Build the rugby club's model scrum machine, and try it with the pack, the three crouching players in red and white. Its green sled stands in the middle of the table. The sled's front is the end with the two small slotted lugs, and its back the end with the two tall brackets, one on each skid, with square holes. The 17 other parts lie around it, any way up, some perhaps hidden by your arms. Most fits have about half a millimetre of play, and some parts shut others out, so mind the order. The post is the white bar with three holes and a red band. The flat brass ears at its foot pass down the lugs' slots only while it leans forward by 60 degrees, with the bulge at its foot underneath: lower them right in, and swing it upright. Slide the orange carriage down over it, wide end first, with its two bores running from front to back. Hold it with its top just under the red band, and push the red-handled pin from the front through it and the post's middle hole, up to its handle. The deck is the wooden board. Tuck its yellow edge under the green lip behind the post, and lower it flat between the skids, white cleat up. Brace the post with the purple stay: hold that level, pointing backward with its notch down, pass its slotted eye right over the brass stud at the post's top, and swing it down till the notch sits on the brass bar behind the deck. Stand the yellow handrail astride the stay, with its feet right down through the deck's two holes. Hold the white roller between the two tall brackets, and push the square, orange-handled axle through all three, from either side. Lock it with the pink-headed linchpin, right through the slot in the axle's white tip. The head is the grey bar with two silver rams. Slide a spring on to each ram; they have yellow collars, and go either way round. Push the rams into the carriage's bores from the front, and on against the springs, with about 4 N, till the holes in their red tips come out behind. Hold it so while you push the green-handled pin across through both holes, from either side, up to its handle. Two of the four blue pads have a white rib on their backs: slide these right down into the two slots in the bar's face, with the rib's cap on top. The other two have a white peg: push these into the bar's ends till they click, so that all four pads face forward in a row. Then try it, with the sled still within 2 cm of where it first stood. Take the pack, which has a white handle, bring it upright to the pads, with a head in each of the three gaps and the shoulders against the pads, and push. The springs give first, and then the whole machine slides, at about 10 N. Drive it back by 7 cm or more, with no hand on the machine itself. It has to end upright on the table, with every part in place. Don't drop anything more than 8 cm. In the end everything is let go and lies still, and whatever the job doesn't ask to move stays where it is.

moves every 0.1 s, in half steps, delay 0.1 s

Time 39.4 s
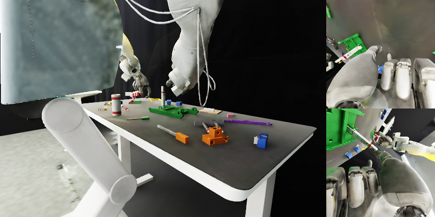C511 R509513467445542572418487444025e516457347 L466533517501593465544531584028e414412502

R503498495 L482498488502514492500
L479498485502516490500
L477500485500516490500
L480500488500514492500
L480498488502514492500
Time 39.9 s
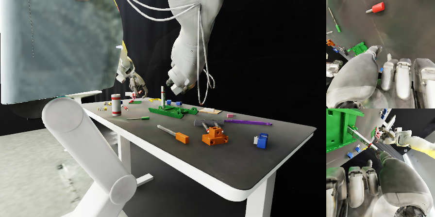C511 R510513467445542572417486445025e516456346 L460533514504594465558526577028e411411504

L479498485502516490500
L479500485502516490500
L482500486502514492500
L481500486502514492500
L479500485502516490500
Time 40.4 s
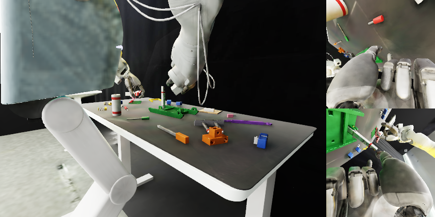C511 R510513467445542572417486445025e516456346 L455533510507594466570520568028e409411505

L479498485502518490500
L481500486502514492500
L481500486502514492500
L479502485500516492500
L479502485500514492500
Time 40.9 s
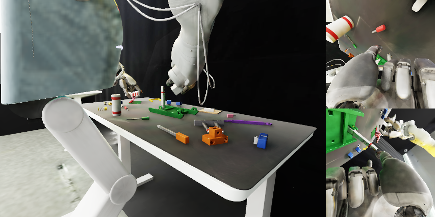C511 R510513467445542572417486445025e516456346 L450533507509594466580513558028e407412506

L480502488502514492500
L489500492501508494500e475506511
L491502494501506496500e470506514
L487502493501508494500
L486502491501508494500
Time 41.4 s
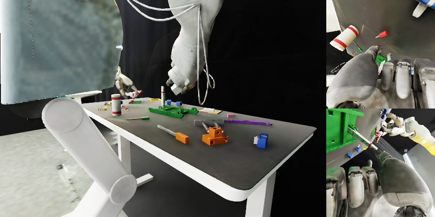C511 R510513467445542572417486445025e516456346 L446534504512593466586508550028e402413508

L488502491501508496500
L489502492501508496500e471508512
L489502492501508496500e462510515
L491502496501504496500
L493502496501504496500
